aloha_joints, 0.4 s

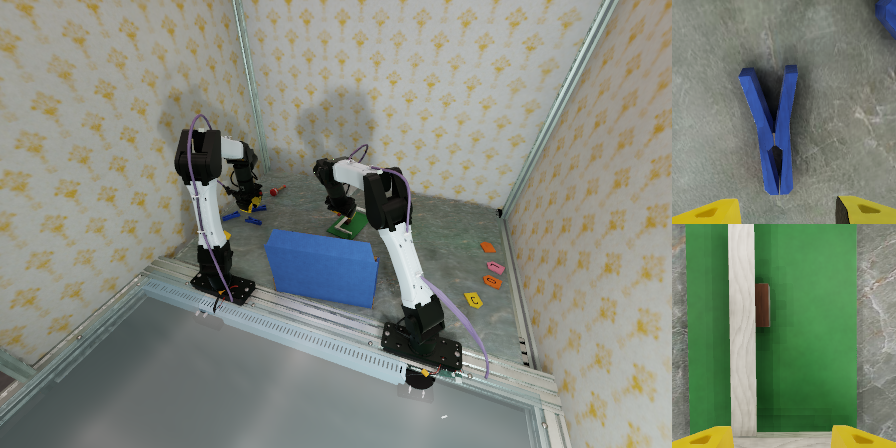R joints 47 132 117 -64 21 61, 374 22 98, 39 -10 -91, -25 -97 0, 35. L joints 19 106 76 -59 0 -68, 325 394 71, 1 1 -100, 99 -12 1, 33. Camera -395 -209 710, 73 25 -64, 32 -95 0
[0.323, 1.857, 1.320, -1.028, -0.003, -1.184, 0.36, 0.826, 2.296, 2.041, -1.113, 0.374, 1.057, 0.38]

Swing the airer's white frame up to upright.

[0.323, 1.851, 1.317, -1.039, 0.006, -1.182, 0.36, 0.826, 2.296, 2.045, -1.112, 0.374, 1.058, 0.37]
